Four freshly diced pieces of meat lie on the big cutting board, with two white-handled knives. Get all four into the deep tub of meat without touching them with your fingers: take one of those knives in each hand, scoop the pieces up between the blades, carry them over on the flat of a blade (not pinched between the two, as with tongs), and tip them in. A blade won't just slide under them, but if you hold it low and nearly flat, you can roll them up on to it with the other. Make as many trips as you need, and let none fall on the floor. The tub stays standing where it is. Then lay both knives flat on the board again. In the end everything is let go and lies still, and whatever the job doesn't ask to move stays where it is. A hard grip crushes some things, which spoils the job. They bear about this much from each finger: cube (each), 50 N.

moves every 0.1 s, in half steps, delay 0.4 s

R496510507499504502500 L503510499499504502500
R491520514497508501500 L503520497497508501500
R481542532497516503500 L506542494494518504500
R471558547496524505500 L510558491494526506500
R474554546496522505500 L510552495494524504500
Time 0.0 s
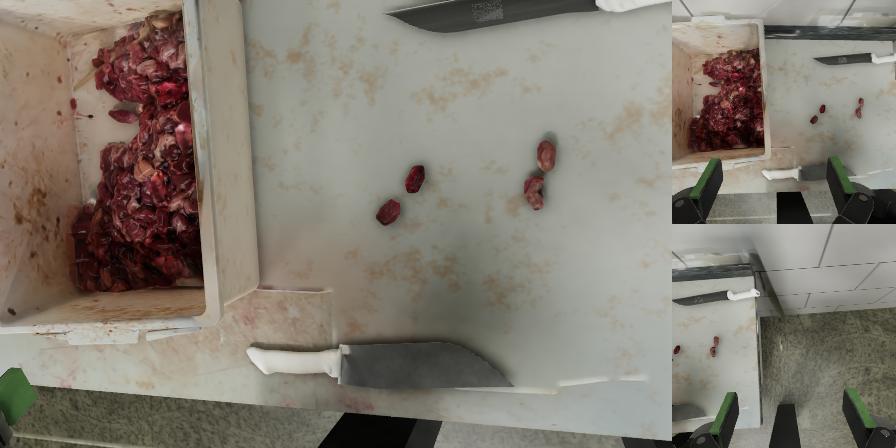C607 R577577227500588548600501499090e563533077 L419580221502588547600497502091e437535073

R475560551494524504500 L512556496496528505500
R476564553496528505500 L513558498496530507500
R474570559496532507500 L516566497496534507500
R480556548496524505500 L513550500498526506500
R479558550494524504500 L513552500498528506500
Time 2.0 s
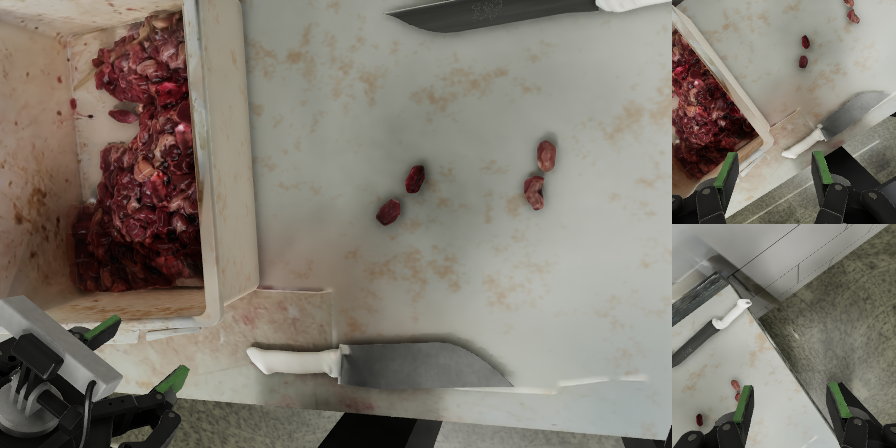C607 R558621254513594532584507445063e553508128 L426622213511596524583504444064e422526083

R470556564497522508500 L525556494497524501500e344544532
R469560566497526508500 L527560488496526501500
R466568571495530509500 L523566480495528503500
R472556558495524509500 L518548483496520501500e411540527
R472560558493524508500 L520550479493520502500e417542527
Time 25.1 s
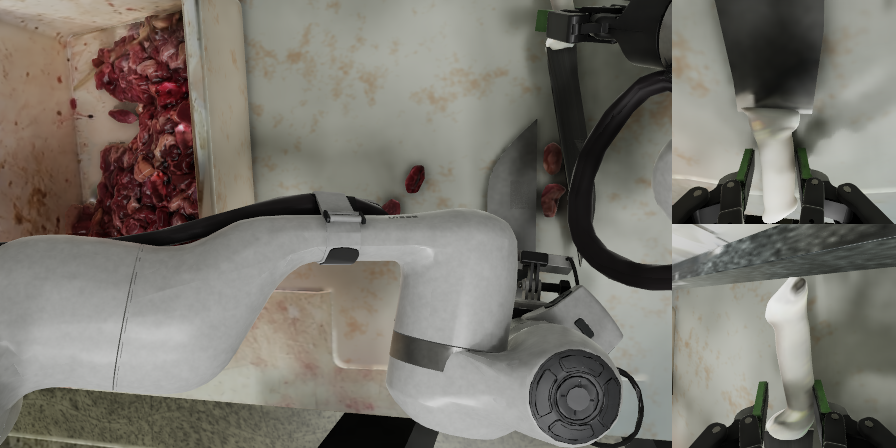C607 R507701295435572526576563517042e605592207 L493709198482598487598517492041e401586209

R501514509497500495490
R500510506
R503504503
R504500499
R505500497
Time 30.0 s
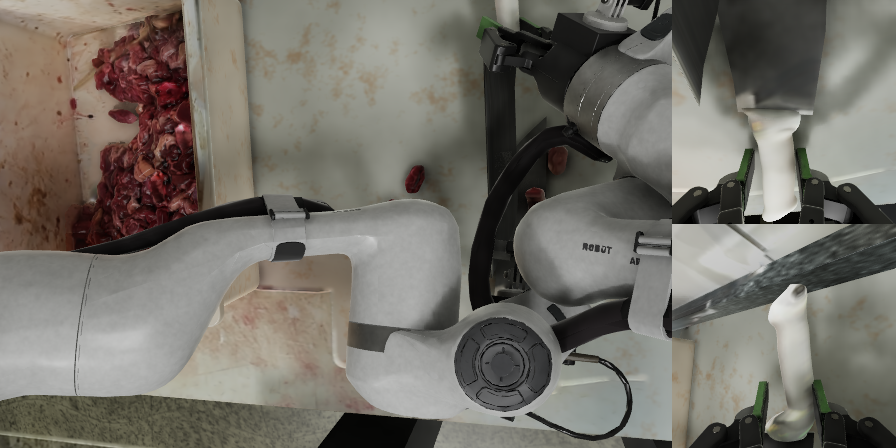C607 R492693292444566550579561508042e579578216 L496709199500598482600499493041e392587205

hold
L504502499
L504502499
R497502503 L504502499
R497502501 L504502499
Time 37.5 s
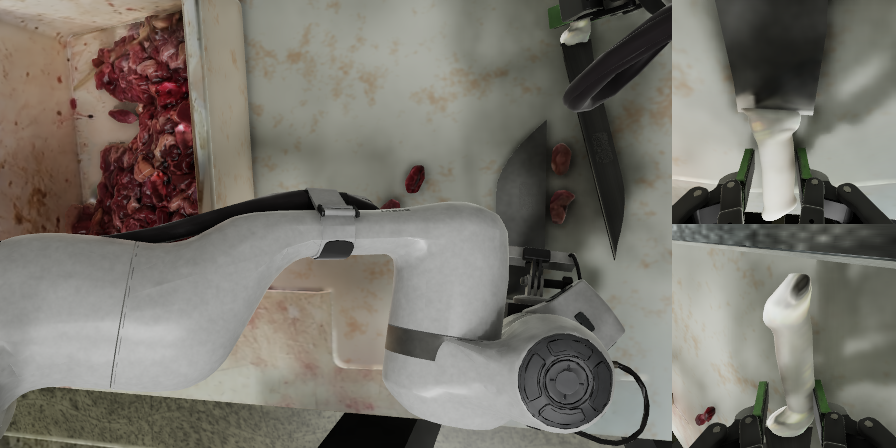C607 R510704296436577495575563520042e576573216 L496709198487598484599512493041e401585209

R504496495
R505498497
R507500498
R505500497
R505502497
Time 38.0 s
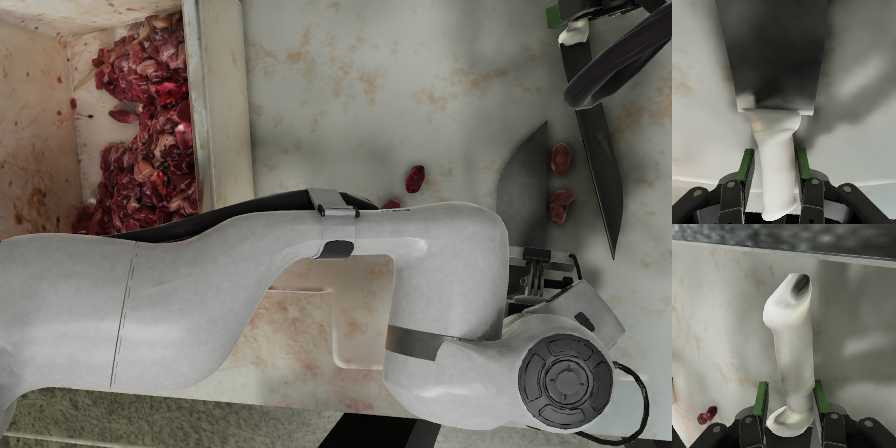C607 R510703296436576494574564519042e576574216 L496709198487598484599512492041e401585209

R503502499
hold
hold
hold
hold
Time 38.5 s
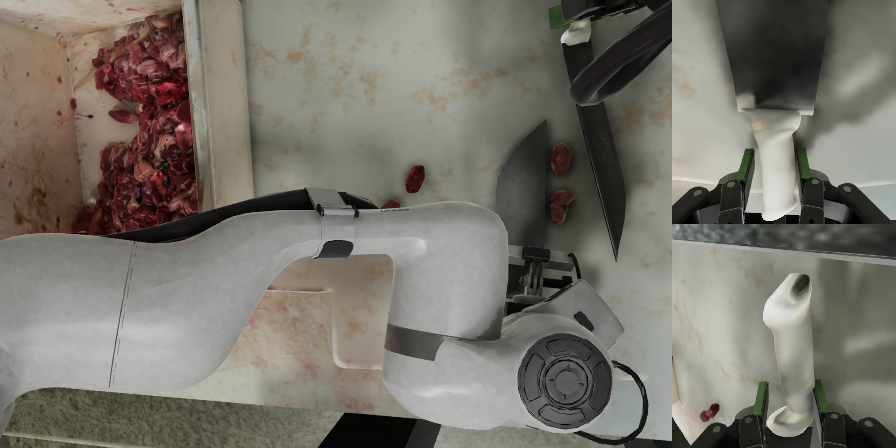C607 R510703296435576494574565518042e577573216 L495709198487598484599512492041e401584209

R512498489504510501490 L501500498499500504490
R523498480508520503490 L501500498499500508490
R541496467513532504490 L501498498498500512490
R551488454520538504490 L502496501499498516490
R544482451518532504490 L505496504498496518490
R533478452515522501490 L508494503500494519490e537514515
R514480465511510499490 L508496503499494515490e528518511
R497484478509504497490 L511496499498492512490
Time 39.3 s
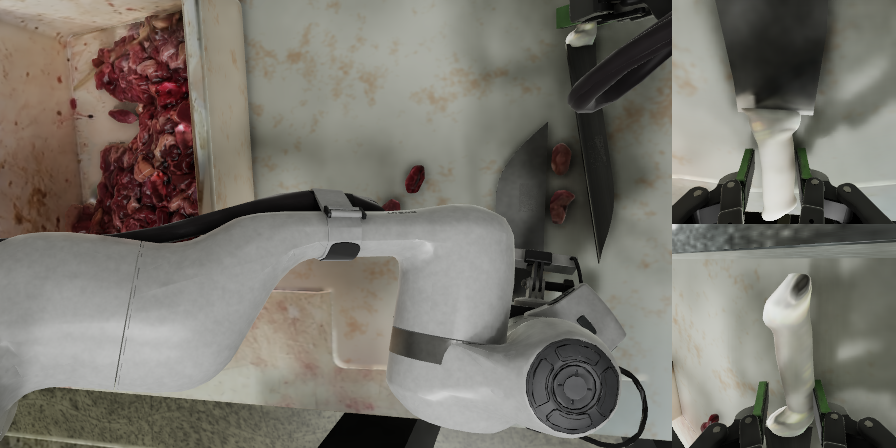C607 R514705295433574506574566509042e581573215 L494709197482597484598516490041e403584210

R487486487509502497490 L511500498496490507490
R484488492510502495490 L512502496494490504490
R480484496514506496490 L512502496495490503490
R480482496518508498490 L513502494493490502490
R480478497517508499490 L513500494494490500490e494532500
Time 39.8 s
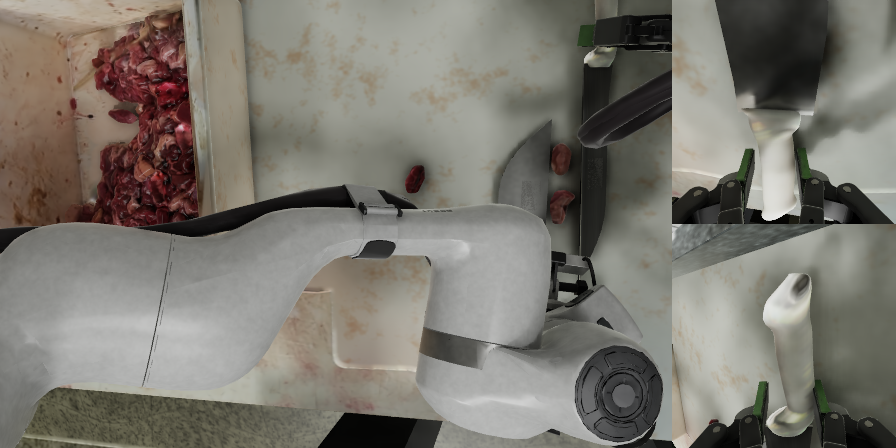C607 R518705290432572515573568504042e591572212 L494708198474596486596524489041e408583212

R482478496517508499490 L513500494494492500490e494532500
R482476498515508499490 L513500494496492501490
R480474497515508499490 L510502495496494499490
R475474498513506500490 L506502496
R473472497511504499490 L503500497
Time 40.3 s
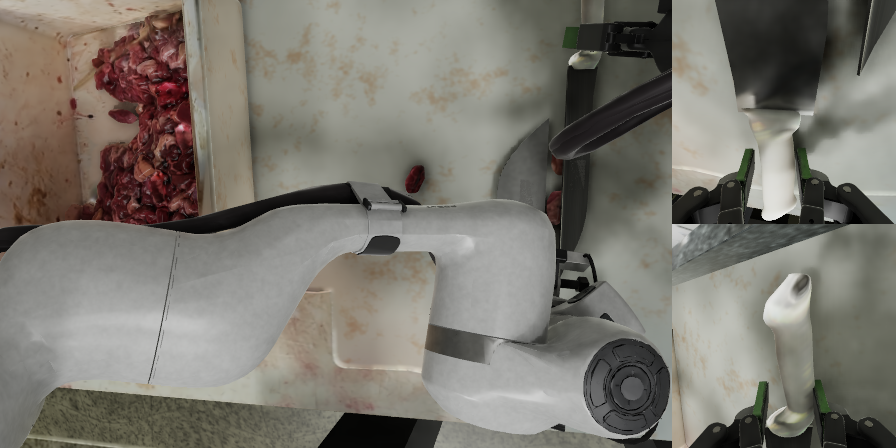C607 R514703290434572522574567505042e593573211 L495708199473595484596526491041e409584212

R473472497511504499490
R473472497509502499490
R473474497509502499490
R473474497509502499490
R473476499509502499490 L498498499498504493490
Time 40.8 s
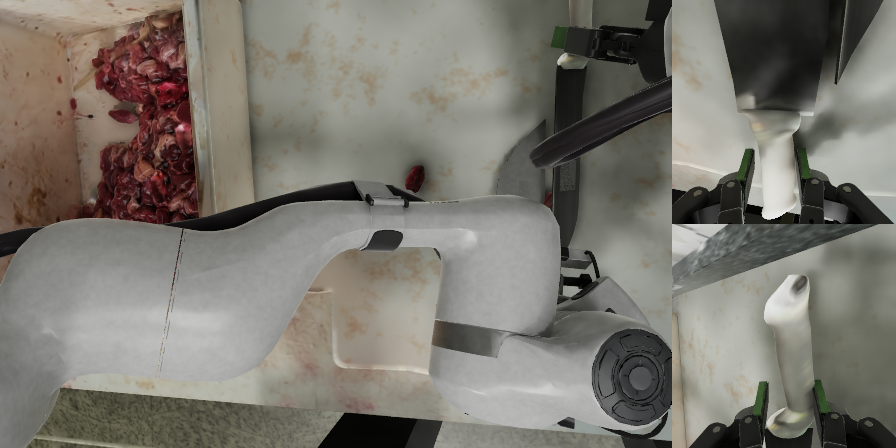C607 R510701290435571528574567505042e596576211 L496709198474595482596525494041e409587212

R473478499509502499490 L498498499498502487490
R471482499507502498490 L500498500497502478490
R469484498508502496490 L502498501498500470490
R466488499508502496490 L502500501497500465490
R465492499508502496490 L503502499498500461490
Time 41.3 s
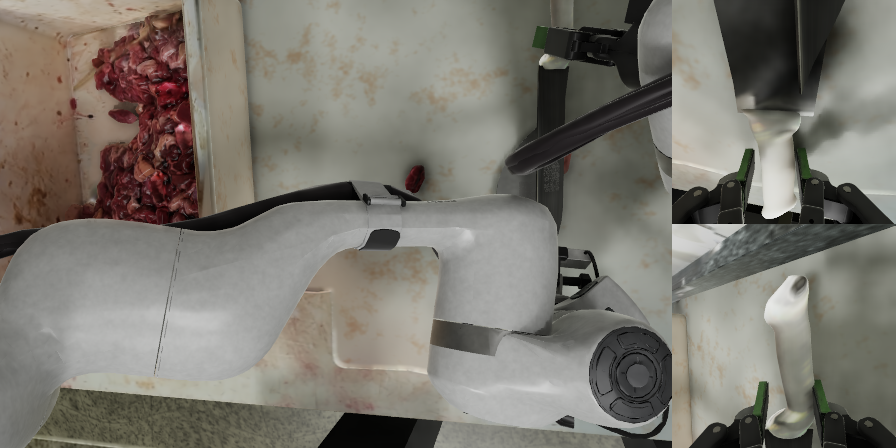C607 R505698290434569529574567505042e596577211 L496708198474595481597525493041e406588211

R465492499508502496490 L503504499501500466490e442486472
R466492501508502496490 L504506495501502473490e461482478
R471486505508502496490 L503506497502504482490
R476480509508502496490 L501504498504504489490
R484464511508502496490 L501502498506506494490
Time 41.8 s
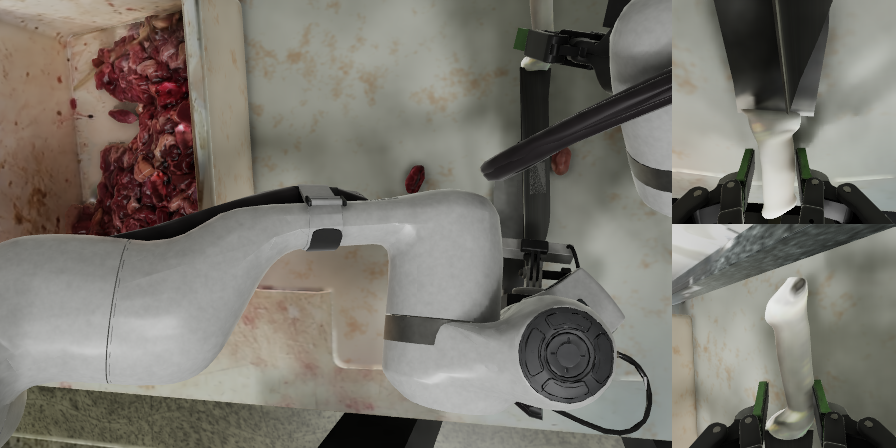C607 R500698289434569530573568505042e595579212 L496708198491597478600508495041e397589207

R490450511508502496490 L499502497506506496490e513464506
R525450513508502496490 L496504499506504496490e515462507
R560454510508502494490 L493504502507504498490
R576460507506502494490 L489502507506502502490
R592466502506500494490 L494498506
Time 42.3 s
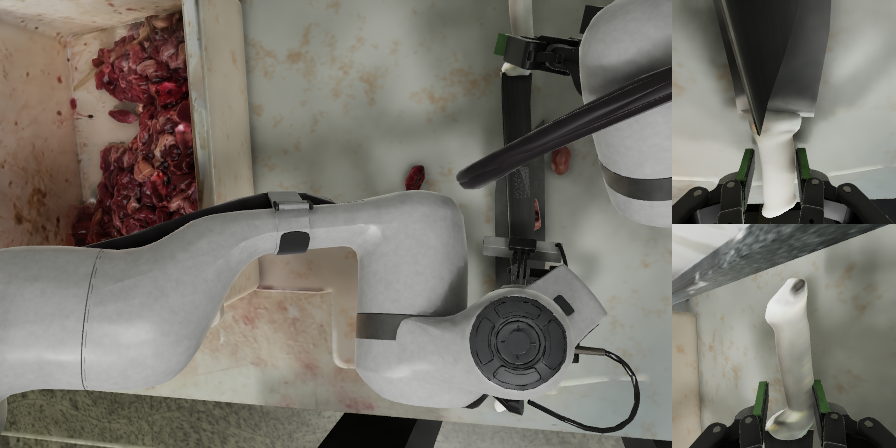C607 R495696288434568531573568505042e594580212 L497708197498597476600501495041e393589205

R597470495506496496490 L497498503
R598474491506494496490
R564492509504480495490 L501502496
R530504525503470492490 L504502495
R502506532503468491490 L504502495
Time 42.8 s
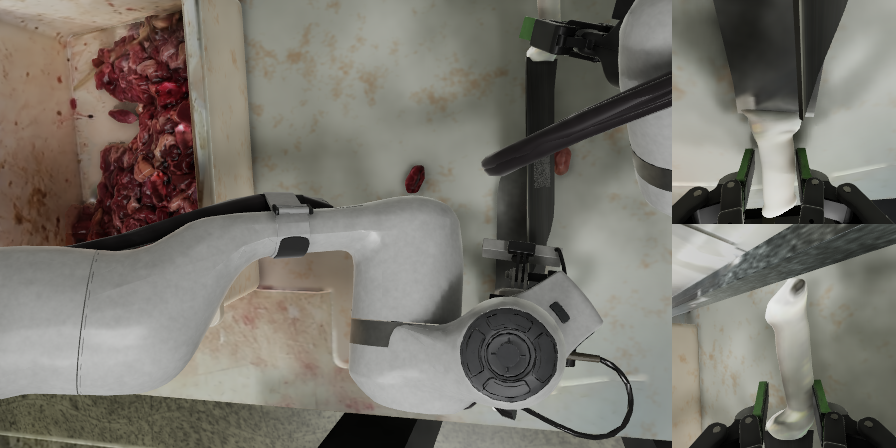C607 R506693292436568534574568503042e597577210 L496708198498598479600500492041e394585206

R488512536504474489490e437478525 L503500497
R479514531503482491490 L505500497
R482518521503488492490 L505500497
R490520516502490494490 L505500497e504498501
R496520511501494496490 L505500497e504496501
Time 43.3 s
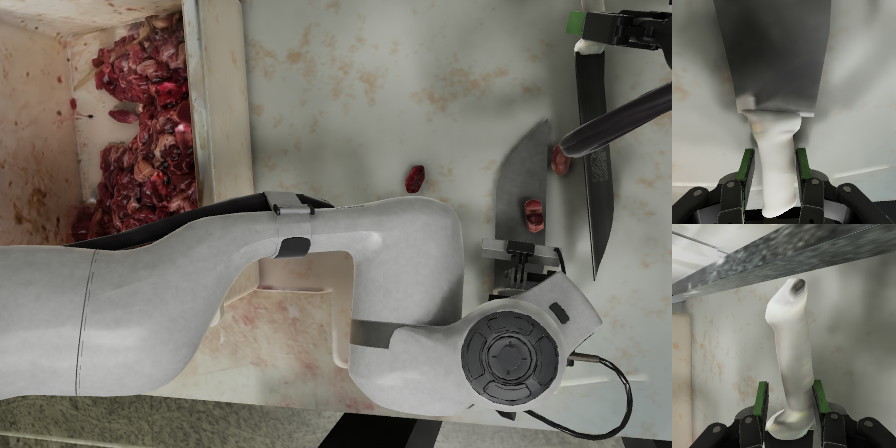C607 R514696293432568527572568511042e599573209 L496708198498598480600501493041e395584206

R498518512 L503500497
R497518509
R497518509
R495518509 L499502504
R495514509 L499502504
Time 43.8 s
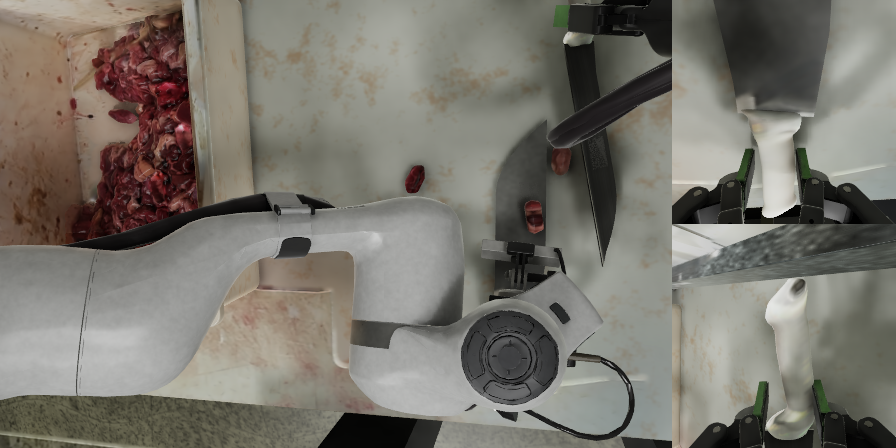C607 R512700296432570523573566516042e592574212 L496708197499598479600500494041e395584206

R495508509 L499502504
R497502509 L499500504
R497500508
R497498508505496497490
R498498506
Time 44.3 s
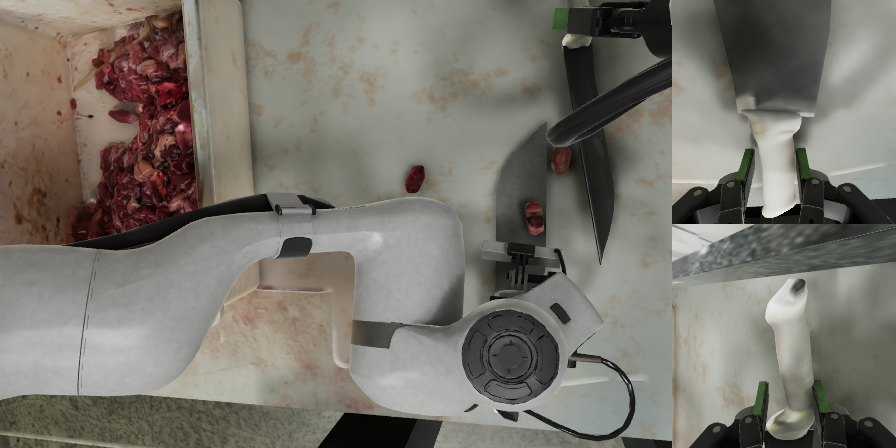C607 R511704296432570522573566515042e592577213 L496708197499598478600500494041e395584206

R499498504
hold
hold
hold
hold
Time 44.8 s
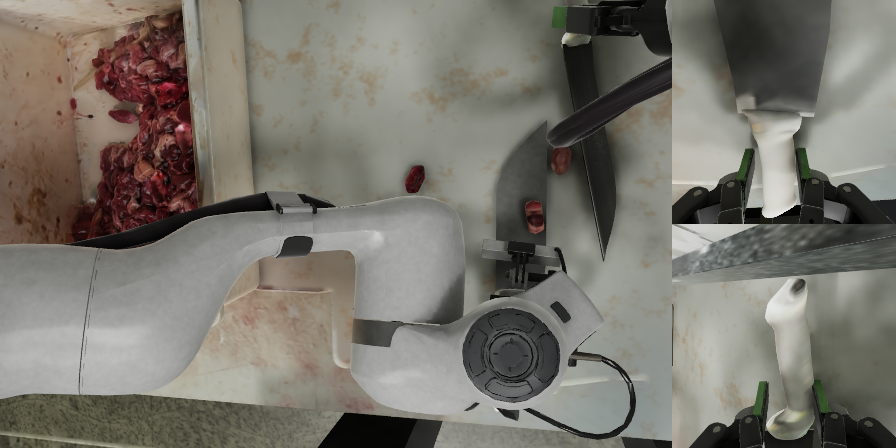C607 R511704297432570522574565518042e591578213 L496708198499598478600500494041e395584206

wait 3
R497500501502502501490 L501502498
R496500501502504501490
R495502503504506501490 L501504496
R496502501504506501490 L499506496498502499490
R496502499506506502490 L501506496
R497500497506506502490 L503504499
R496498494508506503490 L504504499
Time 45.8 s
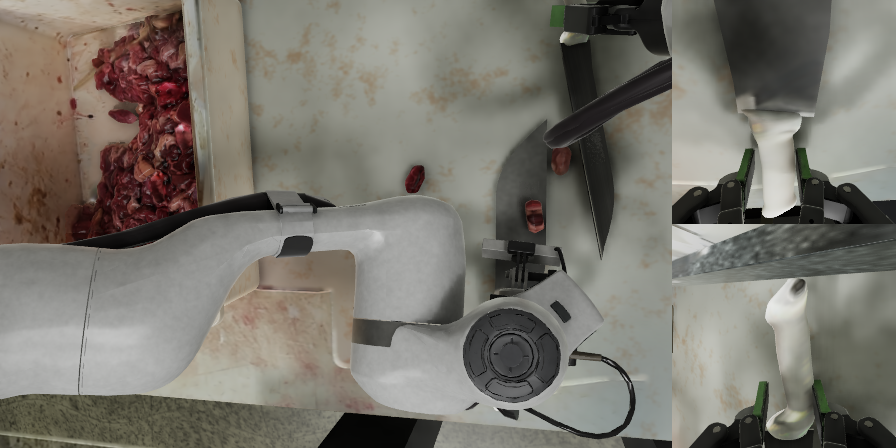C607 R510704297433570524574565517042e591579213 L496708198498598479600501494041e395583206

R494494492510506501490 L504504499
R491490490514508503490 L504504501
R487486489516508503490 L504504501
R485484489516508503490 L504504501496500499490
R482484485513506504490 L504504501
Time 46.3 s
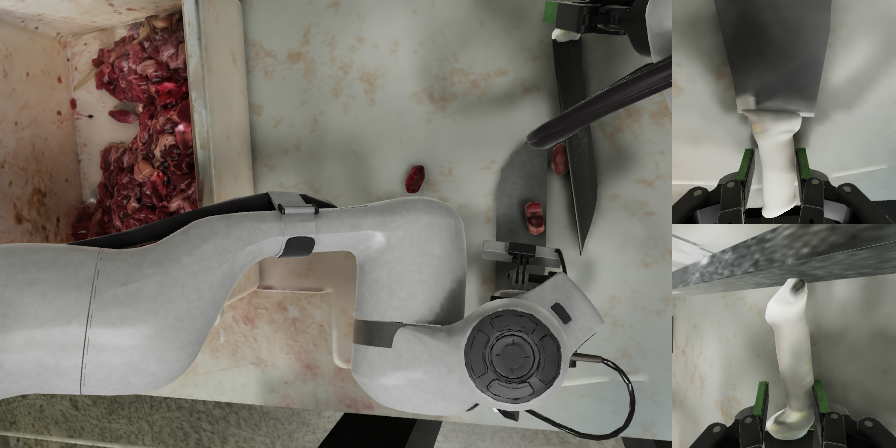C607 R508704298434569529574565515042e593583213 L496708197498598478600501494041e396583207

R477482486511504504490 L504502501
R475482485509502503490 L504502499
R473480485508500503490 L507502498
R473480485506498500490 L507502498
R473486485503498499490 L507500498e504500501
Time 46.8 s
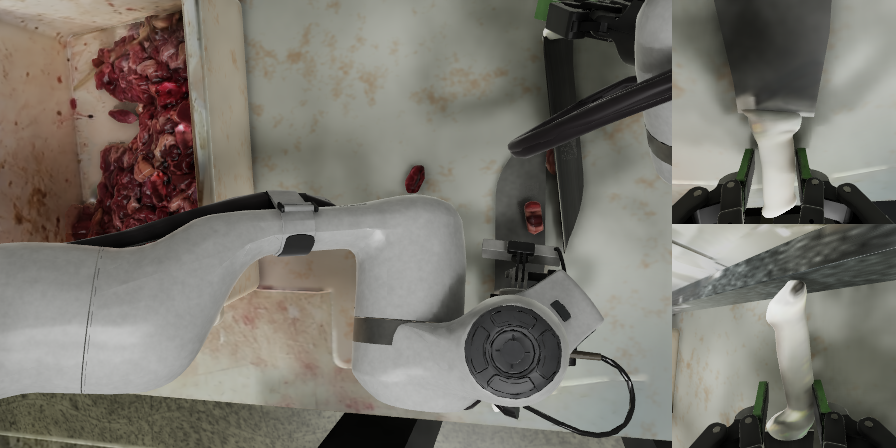C607 R506702299435566538575565514042e597588211 L496709197498597478600501494041e396583207

R475492487500498500490 L505500497e504498501
R473500487496498499490 L505500497
R468506487492498499490
R463512490488500498490
R463518492484500497490 L501498498
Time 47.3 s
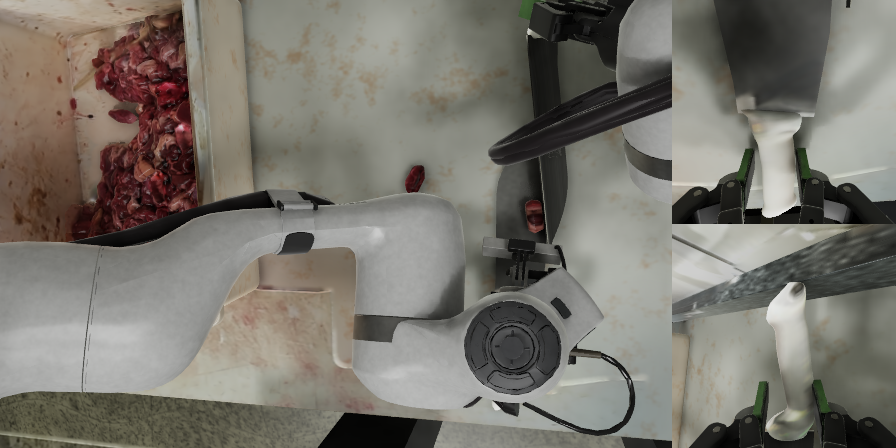C607 R502699299435564541574566514042e598592211 L496709198498597477600500494041e396584207

R464522494484498497490
R468522495482498496490 L496498501
R472516495487496496490 L496496501
R476510496491496495490 L496496501
R480502496493496496490 L496496501
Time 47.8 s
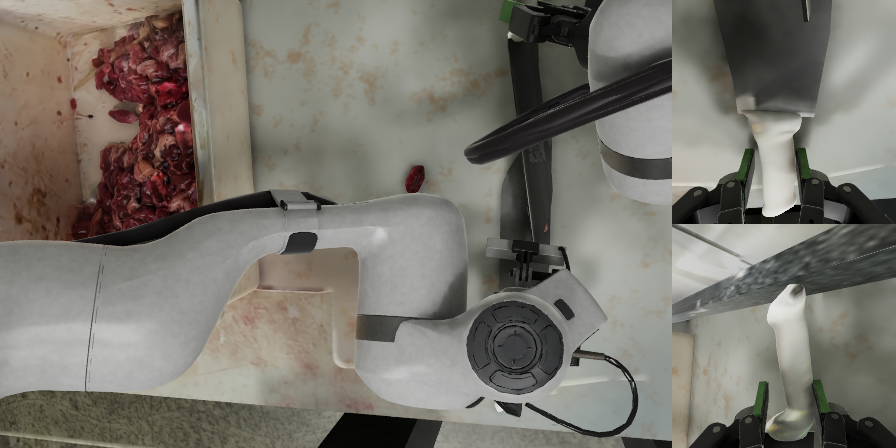C607 R495700298435565539573567510042e593592213 L497709197499597477600500493041e396584207

R485500495495496496490 L496496501
R491486495495496496490 L495496503
R495474496 L495496503
R523462495501498498490 L495496503
R549454493505498497490 L495496503
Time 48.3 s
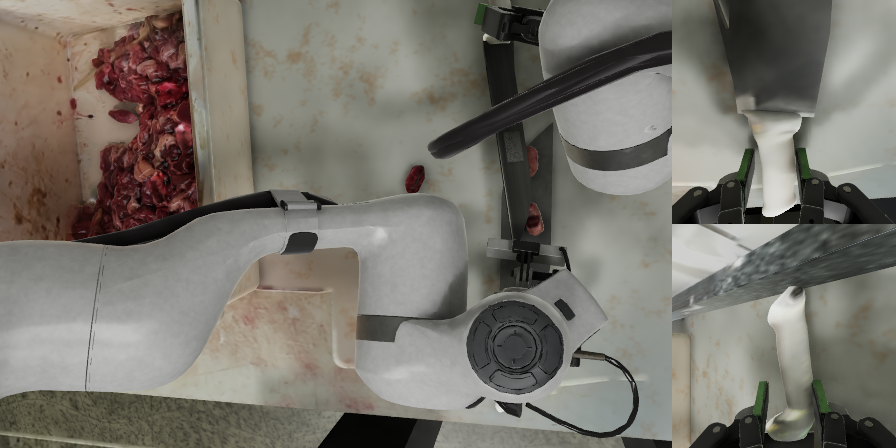C607 R489703298435567536574567507042e586590215 L497709197499597476600499493041e396584207

R576456488509498499490 L495496503
R594458483513496498490 L496496501
R599462483516496497490 L496498501
R586468483516496497490
R565472482513496498490
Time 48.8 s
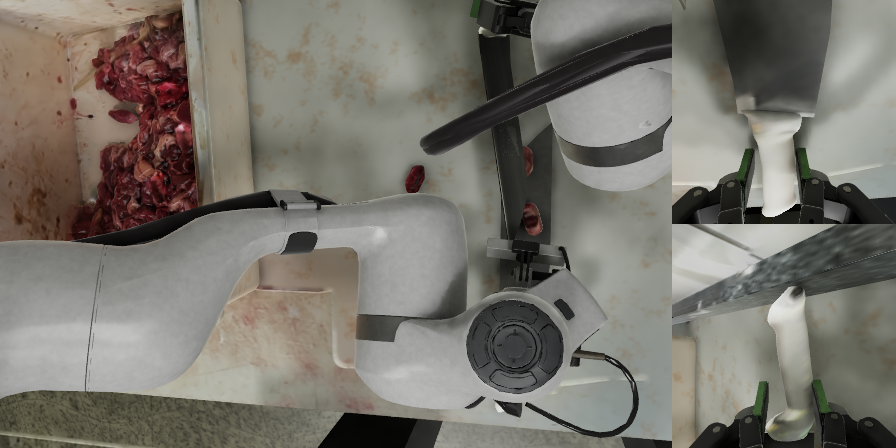C607 R491699300436567538574567507042e588588215 L497709197499597476600500493041e397583207

R543478479511494498490
R530484479509494499490
R522488480509494499490
R519488481509494499490
R518490483507496498490
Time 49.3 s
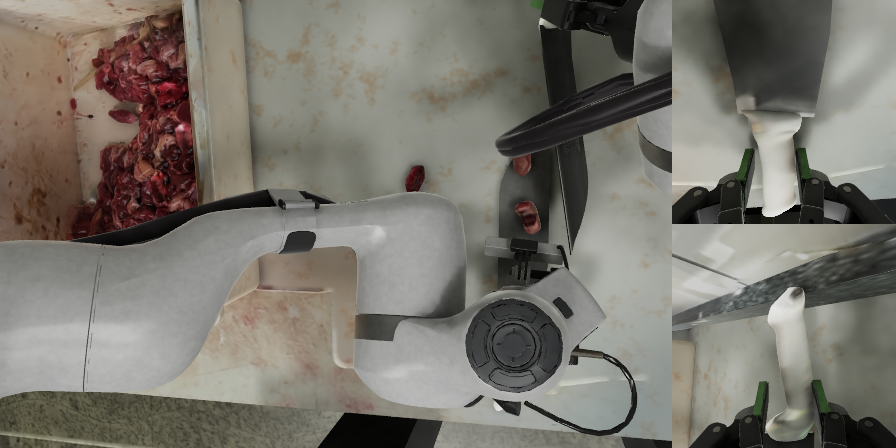C607 R507694300436564543574567511042e601588209 L497709198498597477600500493041e396583207

R518490483507496498490
R518488485507496498490
R516488484507496498490
R511490485507496498490
R506492483505496497490
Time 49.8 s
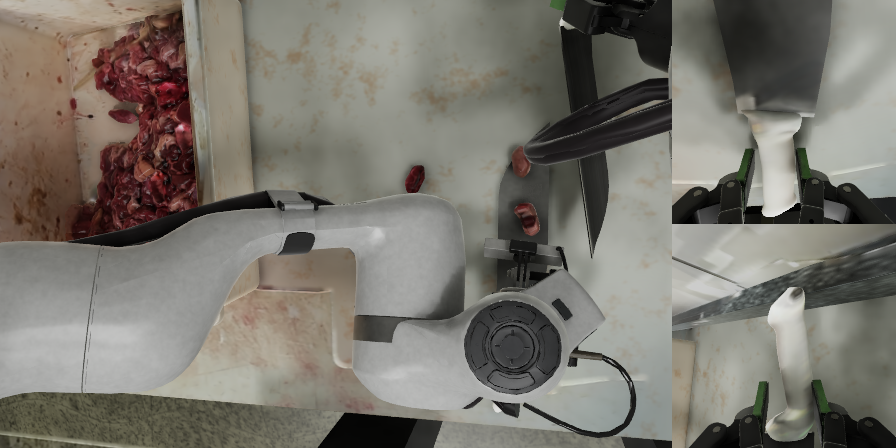C607 R512693299436563545574566513042e606588207 L496708197498597476600500493041e396583207

R501494484505494497490
R499494485505494497490
R501494485505494497490
R501494485505496497490
R502496488
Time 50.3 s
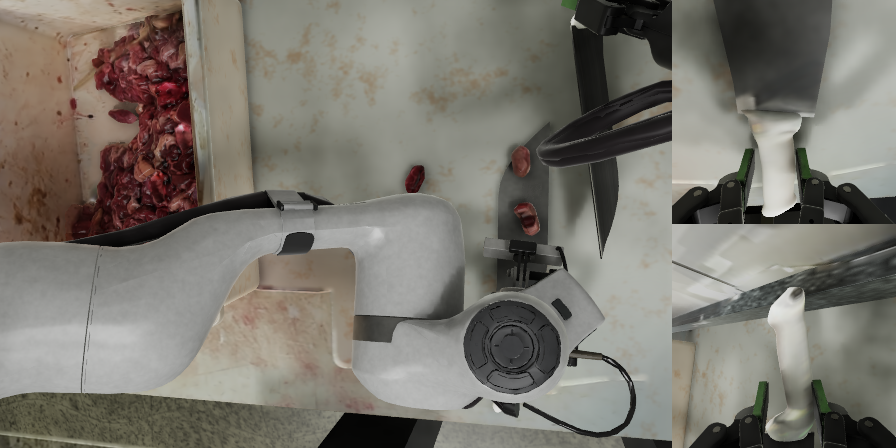C607 R514692299436562546574566513042e608589205 L496708197499597476600500493041e396583207

R501496492
R499498496
hold
hold
hold
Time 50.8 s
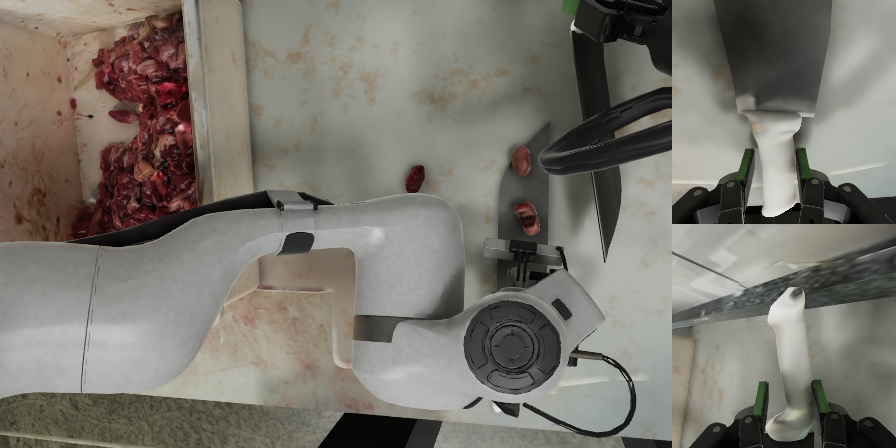C607 R514691298436562546574565516042e609589205 L496708197499597476600500493041e396583207

hold
L500496500
L498492499
L492480499502496501490
L484470499504496499490
R500504500499498496490 L463456504506494500490
R500506500499498491490 L442444510506494500490
R501510498499496485490 L425440517506496502490
R503514497499494478490 L413438519
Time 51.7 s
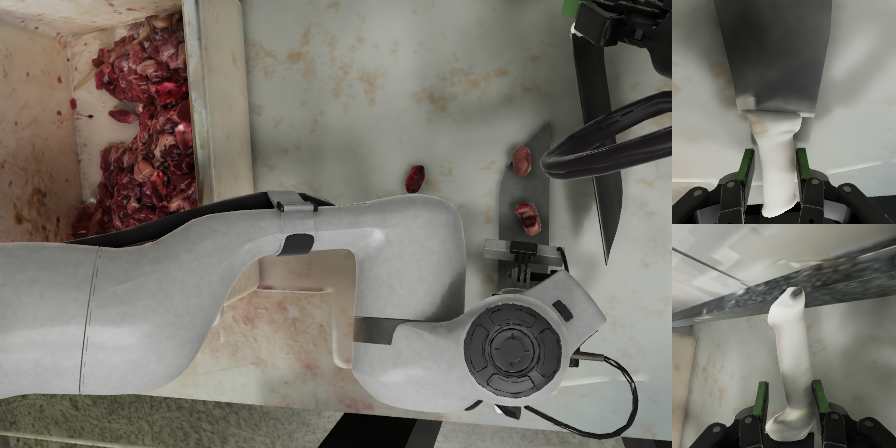C607 R514691297436561546574565517042e610589204 L497707197499597477600499495041e394581205

R506516496498494474490 L415444516501500503490
R511518498496494467490 L413444513
R515518499496494463490 L414446511497502501490
R517516499496494461490 L413444513e443438420
R518512502497494459490 L413444513
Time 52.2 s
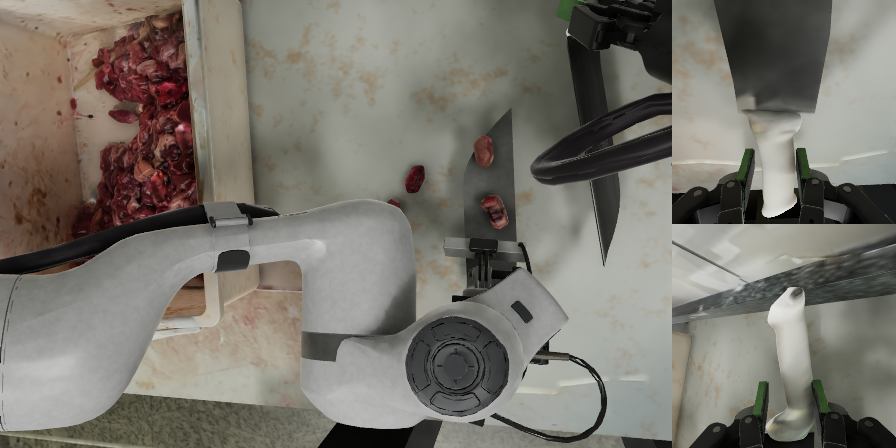C607 R512692297438564546577562518042e607588206 L488698201500598482600499499041e386574199

R520508503497496459490 L411442512
R522508503497496459490 L411444512
R523506506496498461490 L413444513496504499490
R523502508498498461490 L413444513
R522500510498500461490 L415444514
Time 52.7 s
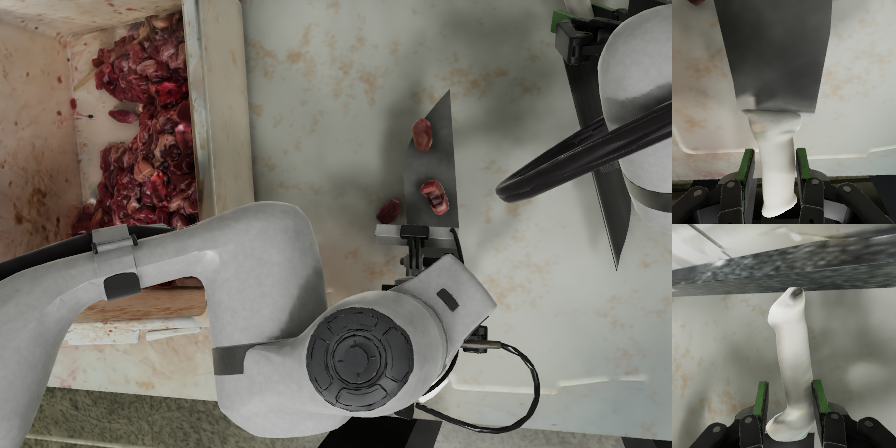C607 R512698294451576542587544524042e593578212 L471688205500599483600500501041e374562183

R521498511499500464490 L415444514
R517498512500500468490 L417444514496504499490
R515496513501500473490 L419446515
R513500513500502481490 L419446515
R513502513498502487490 L419448515
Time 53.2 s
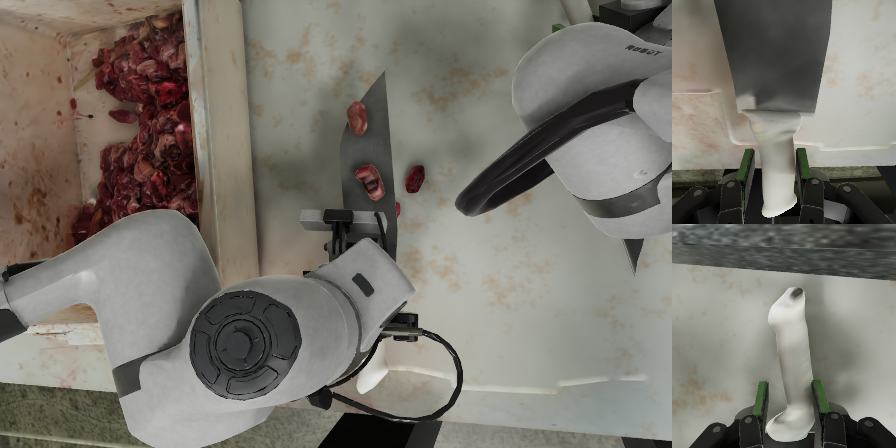C607 R513702292466586539593524527042e574569215 L456679209500599484600500502041e368554168

R513506513497504491490e430484487 L420448517497504497490
R513506513494504494490 L420452517495504496490
R511504512491504495490 L418456519495504496490
R504498512490504499490 L417460521493504496490
R503496509485504499490 L413464526492504493490
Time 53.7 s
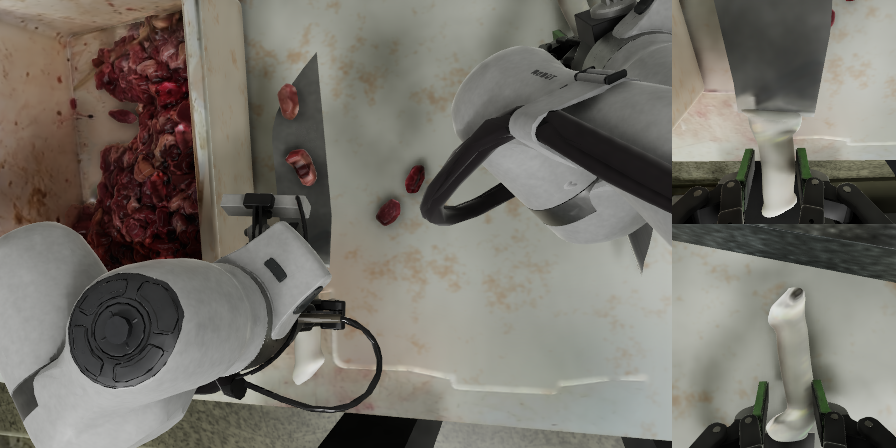C607 R514706292481590539595507530042e554565214 L439669213499599485600501502041e365548150

R504496508480504497490 L412468529492504493490
R504496506478504497490 L411472531492504493490
R502492507484506499490 L439478524492504491490
R501492504482506498490 L439480524492504491490
R503494503477506499490 L435480524491504490490
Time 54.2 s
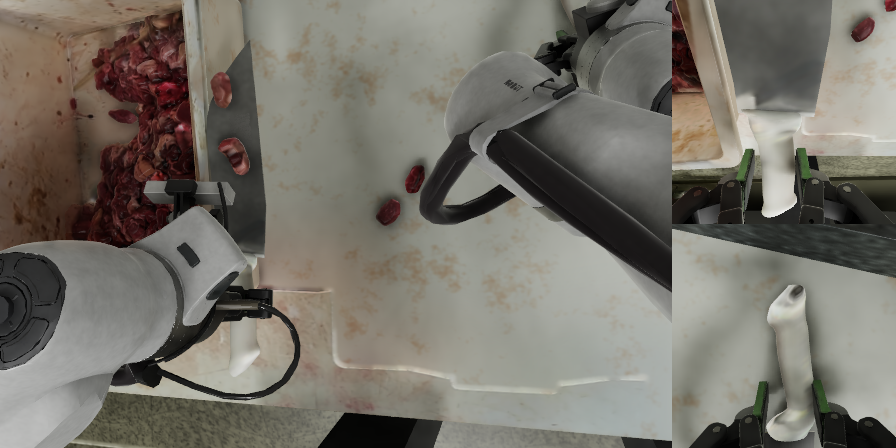C607 R515709292484593533595505531042e542564211 L422664216498599483600503502041e364546138

R504494501472504497490 L421480528489504490490
R506494502470504494490 L412484529485502489490e496508507
R504494499467504493490 L407492526482502485490e494512519
R504498499471504492490 L419498521482502485490
R504502499467504491490 L422510520474502483490
